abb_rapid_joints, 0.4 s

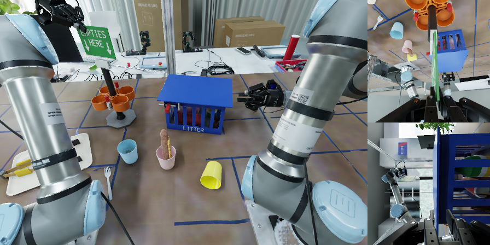R joints 51 -65 108 -44 -30 -91, 491 -295 188, 15 99 0, 0 0 -100, 26. L joints -69 -131 -22 -159 55 329, 619 308 446, -33 -73 -59, 91 -42 0, 4. Camera -144 -25 651, 73 -3 -68, -6 -100 -2
T_ROB_R: MoveAbsJ [51.4,-64.5,108.1,-44.0,-29.7,-91.3], vmax, fine, tool0;
T_ROB_R: g_MoveTo 26.0;
T_ROB_L: MoveAbsJ [-69.2,-131.3,-22.3,-159.4,55.5,329.3], vmax, fine, tool0;
T_ROB_L: g_MoveTo 3.8;

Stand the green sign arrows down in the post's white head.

T_ROB_R: g_MoveTo 25.8;
T_ROB_L: MoveAbsJ [-69.2,-130.9,-24.1,-157.9,55.5,329.2], vmax, fine, tool0;
T_ROB_L: g_MoveTo 0.0;
